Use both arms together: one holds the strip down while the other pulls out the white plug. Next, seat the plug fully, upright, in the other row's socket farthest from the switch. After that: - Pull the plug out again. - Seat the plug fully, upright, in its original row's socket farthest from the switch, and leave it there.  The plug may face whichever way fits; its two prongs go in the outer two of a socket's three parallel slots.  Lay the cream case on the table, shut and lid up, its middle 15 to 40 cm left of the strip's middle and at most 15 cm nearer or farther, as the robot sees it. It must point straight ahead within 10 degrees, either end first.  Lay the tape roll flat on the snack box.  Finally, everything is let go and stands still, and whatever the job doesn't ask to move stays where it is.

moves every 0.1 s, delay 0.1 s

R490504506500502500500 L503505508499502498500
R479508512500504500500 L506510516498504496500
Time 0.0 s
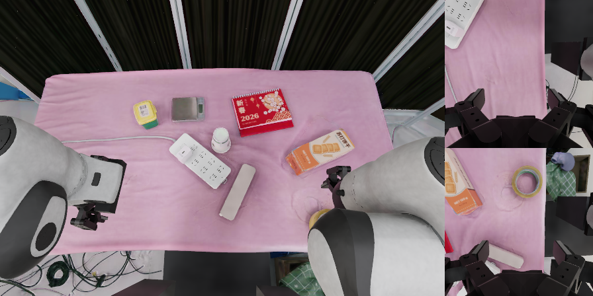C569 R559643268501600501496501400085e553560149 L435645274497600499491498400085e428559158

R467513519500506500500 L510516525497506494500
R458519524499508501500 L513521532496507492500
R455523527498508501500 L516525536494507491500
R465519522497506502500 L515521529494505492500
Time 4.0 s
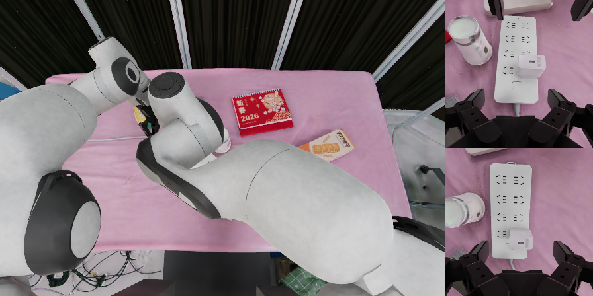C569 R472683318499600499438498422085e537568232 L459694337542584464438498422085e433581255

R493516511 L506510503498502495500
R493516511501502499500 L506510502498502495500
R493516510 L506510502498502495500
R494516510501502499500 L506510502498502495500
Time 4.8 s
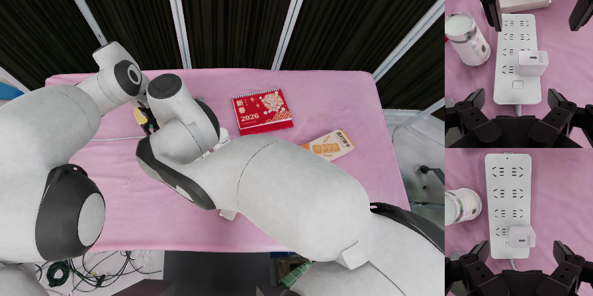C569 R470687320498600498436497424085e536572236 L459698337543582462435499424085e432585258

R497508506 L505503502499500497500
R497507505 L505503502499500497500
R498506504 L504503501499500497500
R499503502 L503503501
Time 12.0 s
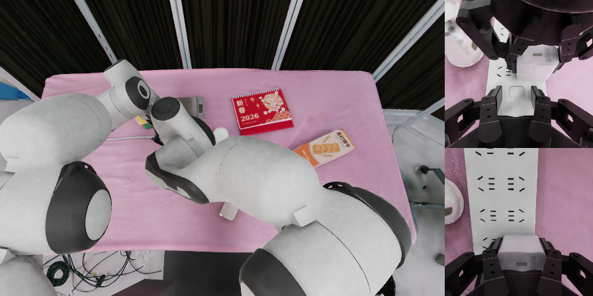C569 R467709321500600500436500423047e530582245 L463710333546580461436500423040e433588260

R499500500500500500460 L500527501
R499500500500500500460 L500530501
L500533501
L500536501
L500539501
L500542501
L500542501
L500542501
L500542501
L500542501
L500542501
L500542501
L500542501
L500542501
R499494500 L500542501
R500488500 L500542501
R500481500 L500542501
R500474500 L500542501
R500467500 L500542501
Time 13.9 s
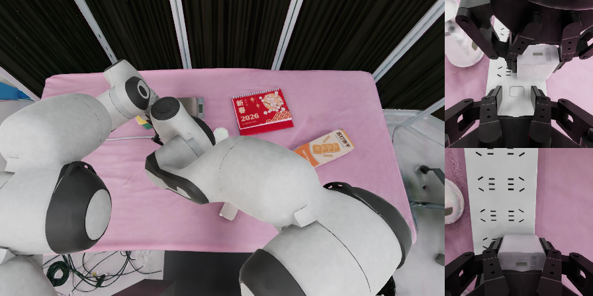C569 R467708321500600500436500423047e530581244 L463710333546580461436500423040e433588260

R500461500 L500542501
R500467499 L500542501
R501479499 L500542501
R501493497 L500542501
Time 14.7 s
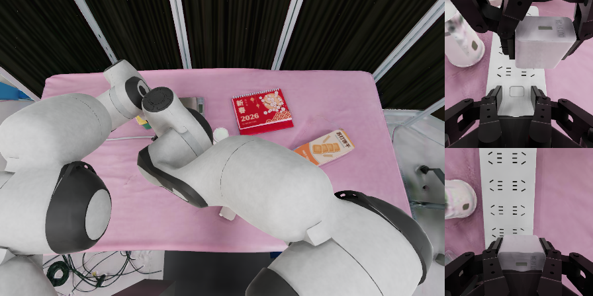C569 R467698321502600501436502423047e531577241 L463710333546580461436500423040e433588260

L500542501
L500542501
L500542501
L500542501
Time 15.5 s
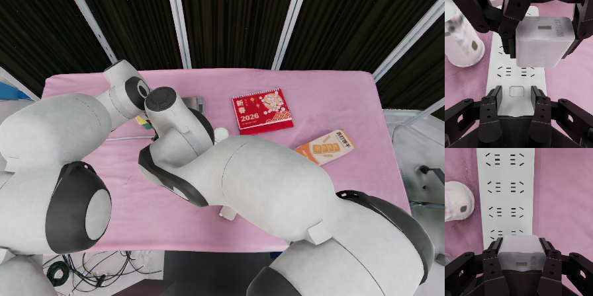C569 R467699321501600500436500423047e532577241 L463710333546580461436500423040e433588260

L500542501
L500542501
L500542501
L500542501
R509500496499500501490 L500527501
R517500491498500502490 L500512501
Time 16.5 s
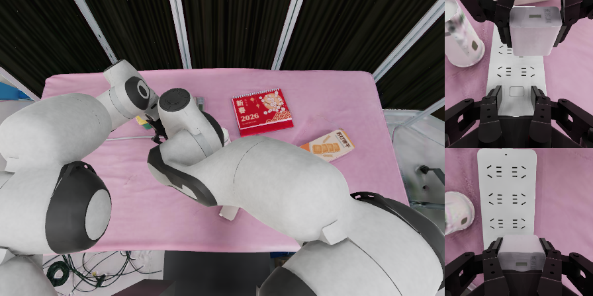C569 R473700318497600496436495423047e535575240 L463710333546580461436500423040e433588260

R538495477497500503490 L511475491
R539495476497500503490 L522471481
R534495478497500502490 L526470475
R534498478497500502490 L532474466
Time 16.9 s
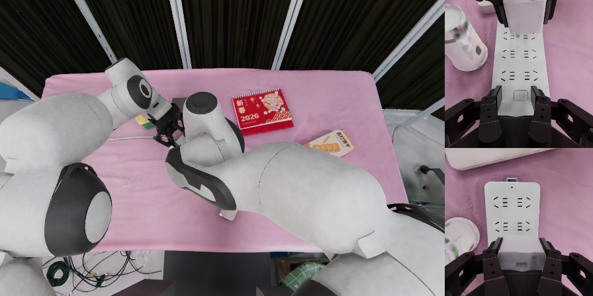C569 R486700312493599491436489424047e542570236 L468707332546580462435501424040e434586259

R533501479497500502490 L533478461
R530503480497500503490 L532481459498498501500
R521505486 L528487461498498501500
R512505491 L522490466498498501500
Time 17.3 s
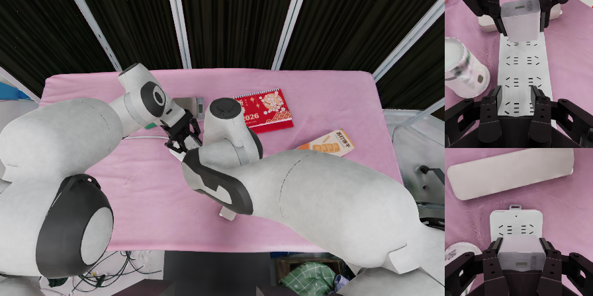C569 R494701307490599488437485424047e545567233 L477706325546580462435501424040e437582255

R503504496 L517492471
R498502498 L513492475
R496501499 L510491479
R497502500 L509489482
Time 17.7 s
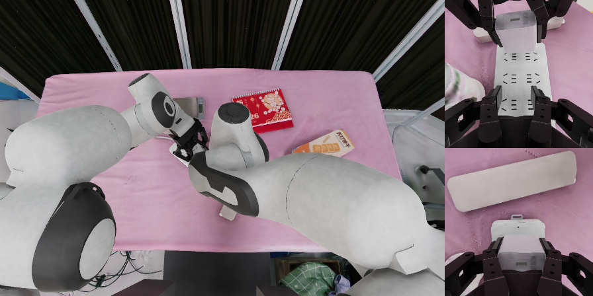C569 R497703305490599488437484424047e546566233 L483708318546580461435501424040e439579253

R497502500 L506486485
R498501501 L504488487
R498501501 L502489489
R497500501 L501492490
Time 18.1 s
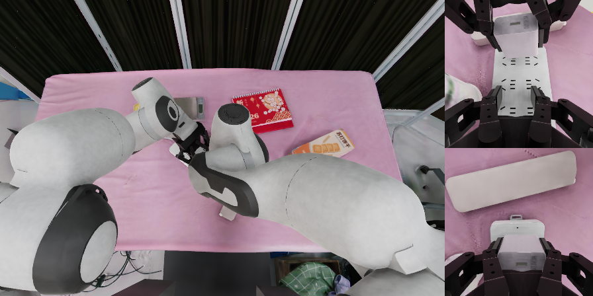C569 R497703305490599488437484424047e546566233 L485709317546580462435501424040e440579253

R497500501 L501494490
R497500501 L501493491
R498500501 L501493491
R498500501 L501493491
R498501501 L501493491
R498501501 L501493491
R498501501 L501493491
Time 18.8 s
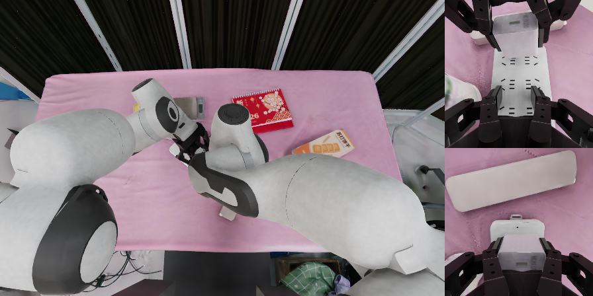C569 R497703305490599488437484424047e546566233 L485710317546580462435501424040e440579253

R499501501 L501493491
L500493495
R500501502 L499493499
R500501502 L498494503
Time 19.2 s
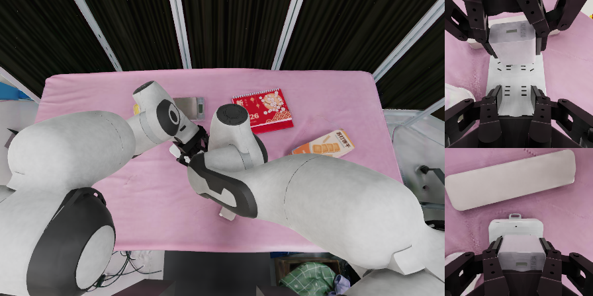C569 R496703305490599488437484424047e546566232 L485709314546580461436499423040e440578252

R500501502 L498496503
L499499502
hold
L501502500
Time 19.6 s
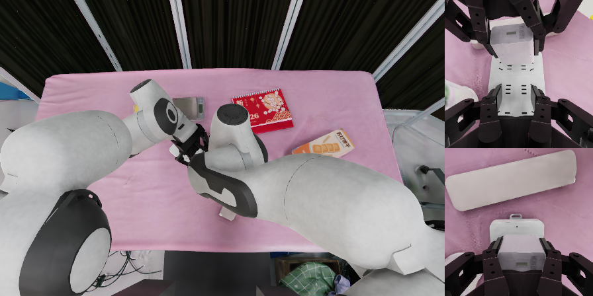C569 R496703305490599488437484424047e546567233 L485707315546580462436500423040e439577251

L501502500
hold
hold
hold
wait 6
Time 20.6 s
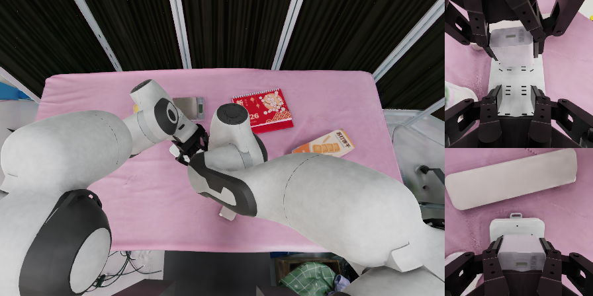C569 R496703305490599488437484424047e546567233 L485708314546580461436500423040e439577251

hold
hold
hold
L500500502
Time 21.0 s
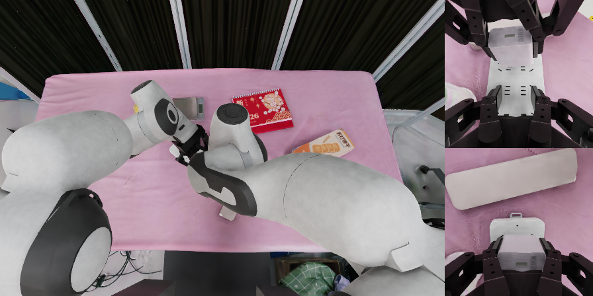C569 R496703305490599488437484424047e546567233 L485708314546580461436499423040e439577251

L500500502
R501502499 L500503502
R501504499 L500507502
R501506499 L500511501
R500508499 L500514501
R500508500 L500518502
R500508501 L500521502
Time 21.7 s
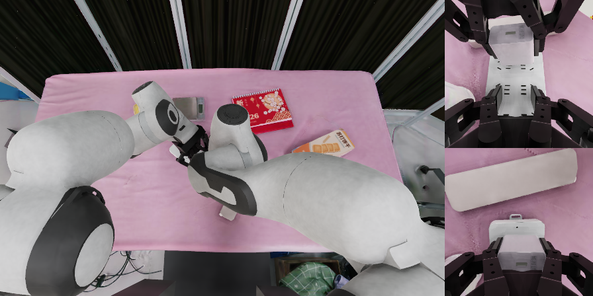C569 R496704305490599487437484424047e546567233 L485710314546580461436499423040e439578252

R500509501 L499526502
R500510501 L499530502
R500510501 L499532502
R499510501 L499535502
R499510502 L499538502
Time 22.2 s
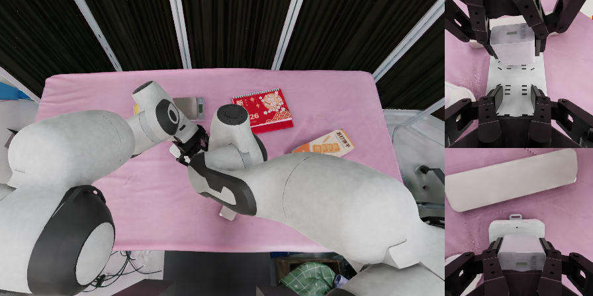C569 R496704305490599487436484425047e546567234 L485710314546579460436499423040e439579253

R499511502 L499540502
R498510503 L499540502
R498510503 L499540502
R497509504 L499540502
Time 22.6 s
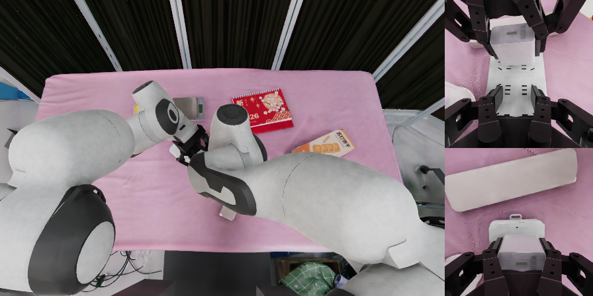C569 R496704305490599487436484425047e546567234 L485710314546579460436498423040e439579253

R496509505 L499540502
R496509506 L499540502
R496508507 L499540502
R497508505 L499540502
R498507504 L499540502
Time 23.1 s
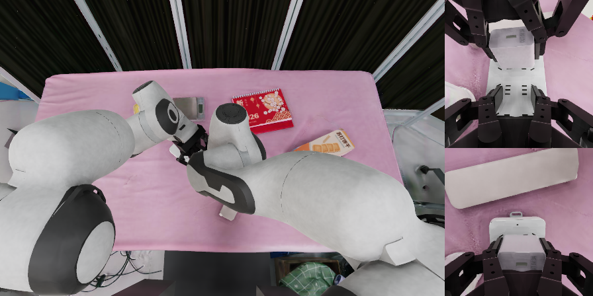C569 R496705306489599487436484425047e546568234 L485710314546579460436498423040e439579253

R498507503 L499540502
R498507503 L499540502
R498507503 L499540502
R498507503 L499540502
R498507503 L499540502
R498507503 L499540502
R502507505 L499540502
R506507506 L499540502
R508507507 L499540502
R510507509 L499540502
R509506508 L499540502
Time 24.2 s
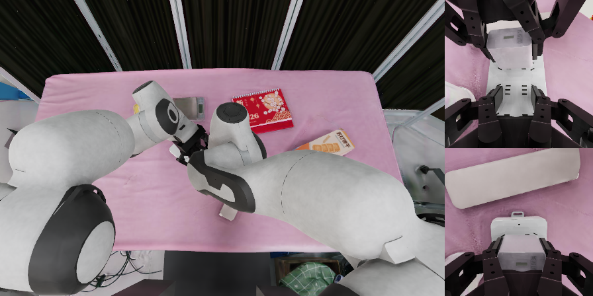C569 R496705306490599487436483425047e546568234 L485710314546579460436498423040e439579253

R509505509 L498540501
R507504506504498497490 L498540501
R504505503507498495490 L498540501
R502506500510498492490 L498540501
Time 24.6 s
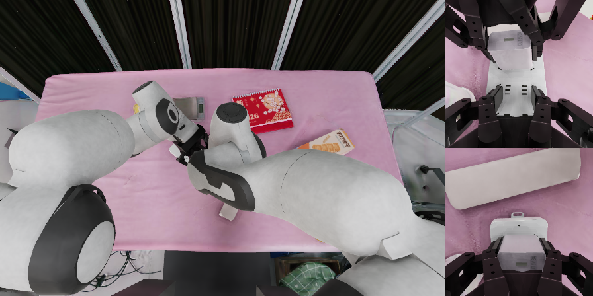C569 R496706306491599487436484425047e545568235 L485710314546579460436498423040e439579253

R501507498513499491490 L498540501
R501508497512499493490 L498540501
R501508497510498495490 L498540501
R502507497507498498490 L498540502
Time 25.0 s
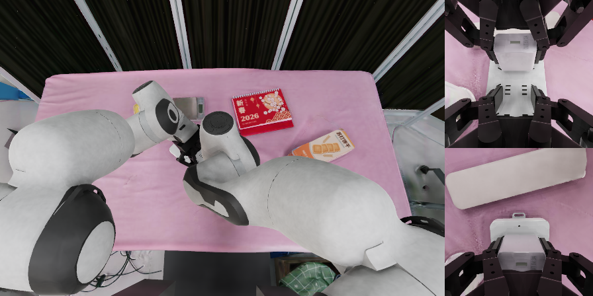C569 R495707306499600496435496424047e542568233 L485710314546579460436498423040e439579253

R502506498505498499490 L498540501
R502506497504498500490 L498540501
R502507497503498500490 L498540501
R502509496503498500490 L498540501
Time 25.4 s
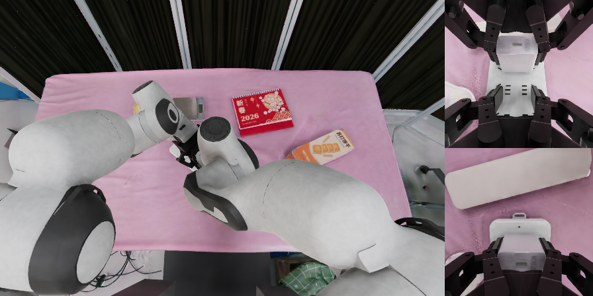C569 R495708306500600497435498424047e541568233 L485710314546579460436498423040e439579253

R503511495503498499490 L498540501
R503513494 L498540501
R503512494 L498540501
R504515493 L498540501
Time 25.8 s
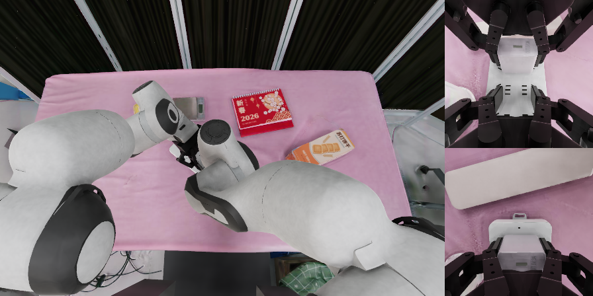C569 R495709306500600499435499424047e540568233 L485710314546579460436498423040e439579253

R504517493 L498540501
R504520492 L498540502
R504522492 L498540501
R504522492 L498540501
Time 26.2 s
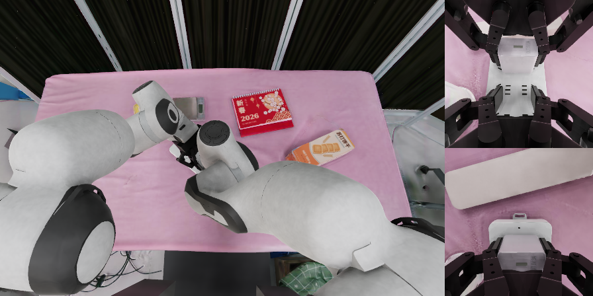C569 R495709306500600500435500424047e540568233 L485710314546579460436498423040e439579253

R504522492 L498540501
R504522492 L498540501
R504522492 L498540501
R504522492 L498540501
R504522492 L498540501
R505522492 L498540502
R504522492 L498540501
R503510495 L498540501
R502498498 L498540501
R501491499 L498540501
R500483500 L498540501
R500477500 L498540501
R500471500 L498540501
R500466500 L498540501
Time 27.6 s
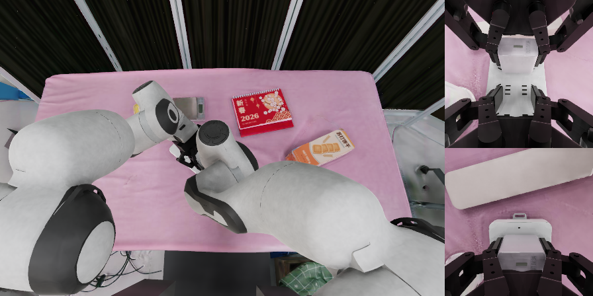C569 R495709306501600499435500424047e540568233 L485710314546579460436498423040e439579253

R500462500 L498540501
R499463497499498503490 L498540501
R497465493498498505490 L498540501
R495473490496498507490 L498540501
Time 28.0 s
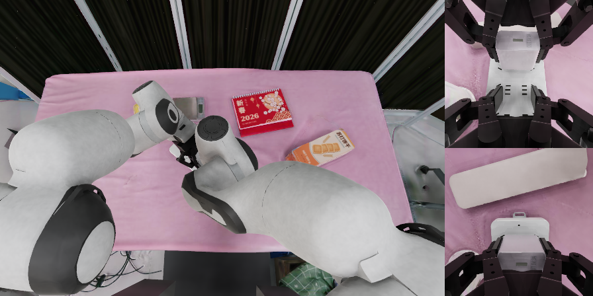C569 R494703306499600498435498424047e541566231 L485710314546579460436498423040e439579253

R496482485493498507490 L498540501
R499492484493498506490 L498540501
R502496486494498505490 L498540501
R503499488495498504490 L498540501
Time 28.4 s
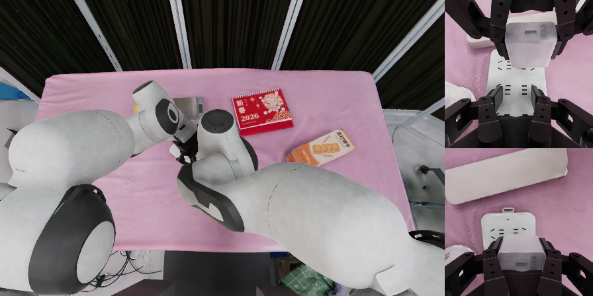C569 R492701303493599492435490425047e542565229 L485710314546579460436498423040e439579253

R503501489496498503490 L498540501
R503504491497498503490 L498540501
R503506492497498502490 L498540501
R503506493498498502490 L498540501
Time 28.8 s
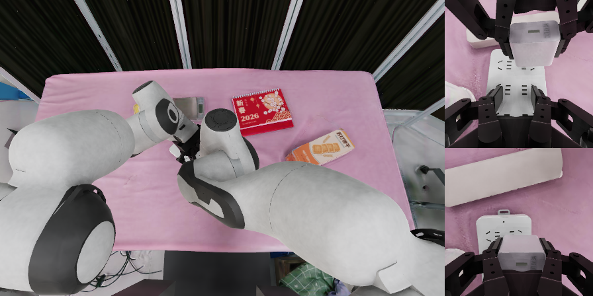C569 R491702302491599489435486425047e542565230 L485710314546579460436498423040e439579253

R503504495499498502490 L498540501
R503501496 L498540501
R502499498 L498540501
R502498498 L498540501
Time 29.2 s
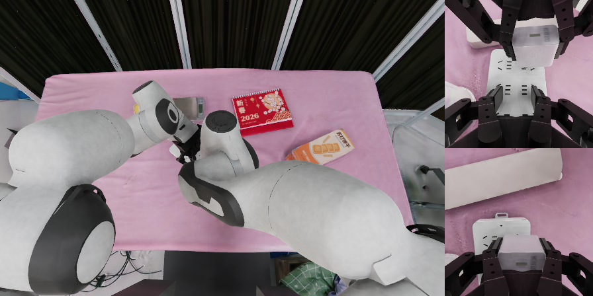C569 R492704301491599488435485425047e542566231 L485710314546579460436498423040e439579253

R502498498 L498540501
R502498498 L498540501
R503498498 L498540501
R503499498 L498540501
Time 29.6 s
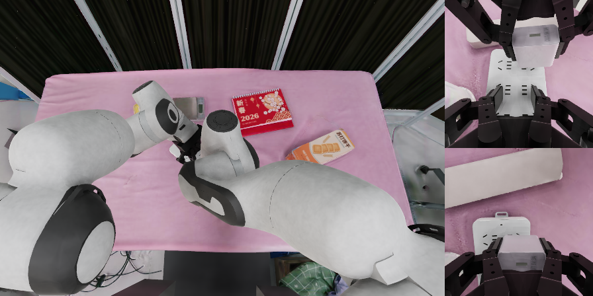C569 R492704301490599488436484424047e543566231 L485710314546579460436498423040e439579253

R502499497 L498540501
R501499497 L498540501
R500498497 L499540501
R500497498 L498540501
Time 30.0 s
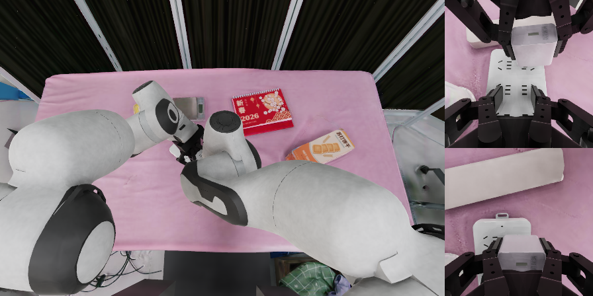C569 R492704301489599488437484424047e543566231 L485710314546579460436498423040e439579253

R501497499 L498540501
R501497500 L498540501
R501497500 L498540501
R502497500 L498540501
R502497500 L498540501
R502498499 L498540501
R502498499 L498540501
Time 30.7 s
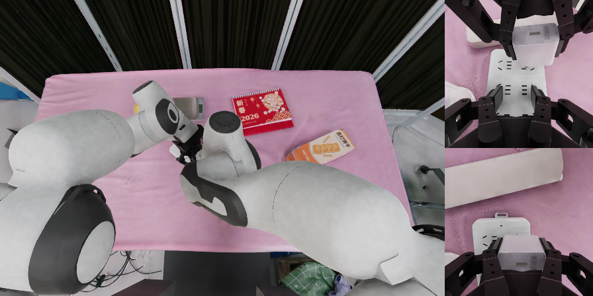C569 R492704301489599488437484424047e543566231 L485710314546579460436498423040e439579253

L498540501
L498540501
L498540501
L498540501
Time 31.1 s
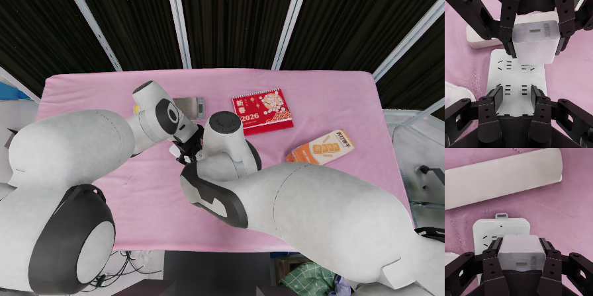C569 R492703300489599488437484424047e544565230 L485710314546579460436498423040e439579253

L498540501
L498540501
L498540501
L498540501
R499503500 L498540501
R500506500 L498540501
R500508500 L498540501
R499509500 L498540501
R498510501 L498540501
R497511502 L498540501
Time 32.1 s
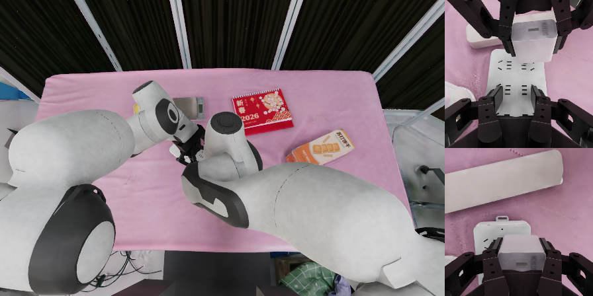C569 R493704300490599488436484424047e544565230 L485710314546579460436498423040e439579253

R497512503 L498540501
R496513503 L498540501
R495512504 L498540501
R494512505 L498540501
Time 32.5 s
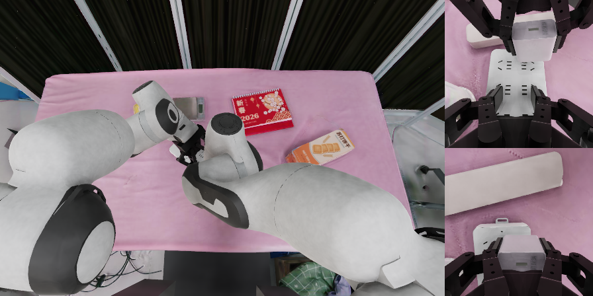C569 R493704299490599488437484424047e543565230 L485710314546579460436498423040e439579253

R494511506 L498540501
R493511507 L498540501
R493511508 L498540501
R492510509 L498540501
R492510511 L498540501
R491509512 L498540501
R491509512 L498540501
R492509511 L498540501
R492510510 L498540501
R493511509 L498540501
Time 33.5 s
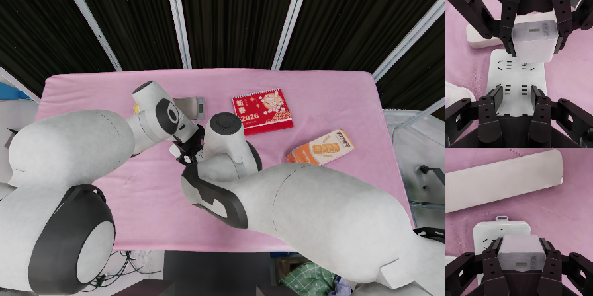C569 R493704300490599488437484424047e543565230 L485710314546579460436498423040e439579253

R493511509 L498540501
R493511509 L498540501
R493510508 L498540501
R495509507 L498540501
R497509504 L498540501
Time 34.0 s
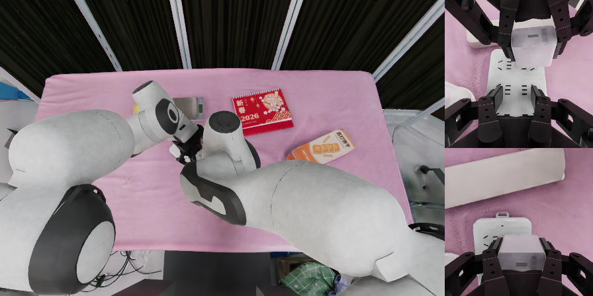C569 R492705301489599488437484424048e543566232 L485710314546579460436498423040e439579253

R498508503 L498540501
R498508503 L499540501
R502505503 L498540501
R506503503 L498540501
R508503505 L498540501
R510503507 L498540501
R511503507 L498540501
R510502507 L498540501
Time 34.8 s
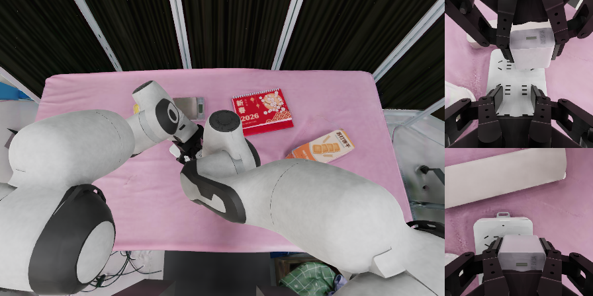C569 R492705302490599487437484424047e543567232 L485710314546579460436498423040e439579253

R507503504503499497490 L498540501
R505502501506499495490 L498540501
R503503499509499492490 L498540501
R501504497512500491490 L498540501
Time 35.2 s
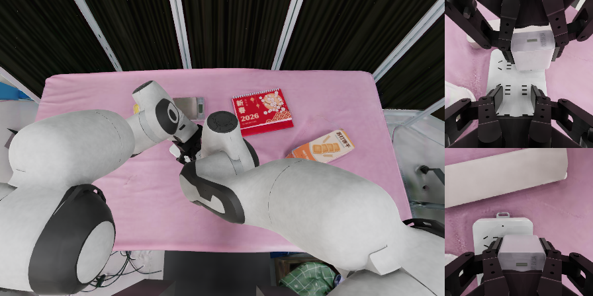C569 R492706301493599489437487424047e542567232 L485710314546579460436498423040e439579253

R501504496511500493490 L498540501
R501504495510500495490 L498540501
R502504496507500498490 L498540501
R503503496504500499490 L498540501
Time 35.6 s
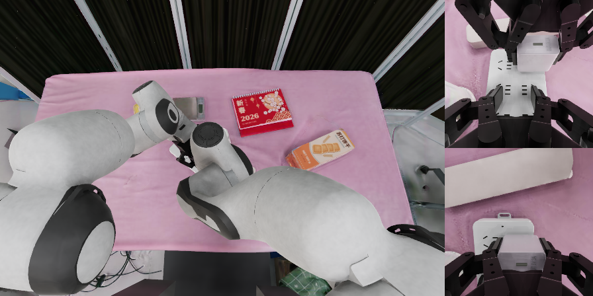C569 R491708301500600497436497423047e539567231 L485710314546579460436498423040e439579253

R503503496 L498540501
R503503495 L498540501
R503506494 L498540501
R503508494 L498540501
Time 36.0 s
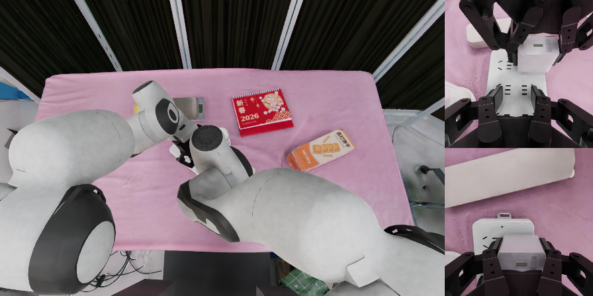C569 R491708301500600498436498423047e538567231 L485710314546579460436498423040e439579253

R504510493 L498540501
R504510492 L498540501
R504512492 L498540501
R505514491 L498540501
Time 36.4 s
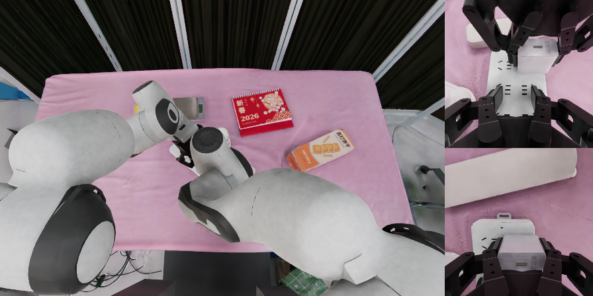C569 R491709301500600499436499423047e538567231 L485710314546579460436498423040e439579253

R505516491 L498540501
R505519490 L498540501
R505520490 L498540501
R505521491 L498540501
